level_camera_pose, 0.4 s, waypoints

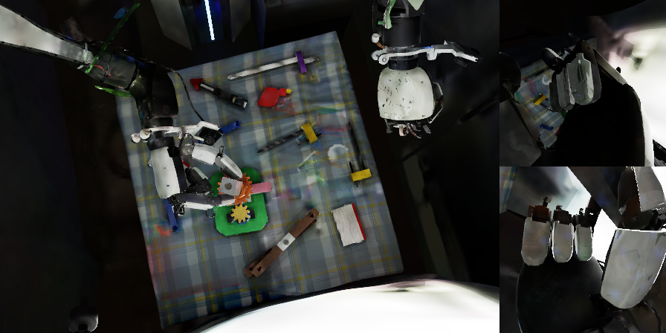R -32 957 157, 90 -30 -31, 27 -15 95, 24, tips 39 99 71, 40 48 77, 22 77 8, 37 76 -6, 51 75 -20. L 304 972 317, 0 100 8, 5 8 -100, 29, tips 45 -96 68, 42 -41 69, 27 -70 9, 41 -69 -5, 55 -66 -17. Camera 1104, 0 98 20, 100 0 0
R492739289590470469527485595024t500500500i500500500m500500500r500500500l500500500 L576743329500600508505508400029t500500500i500500500m500500500r500500500l500500500

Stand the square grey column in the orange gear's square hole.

R493740289590470470527484595008 L576743329500600508504508400034i500499500
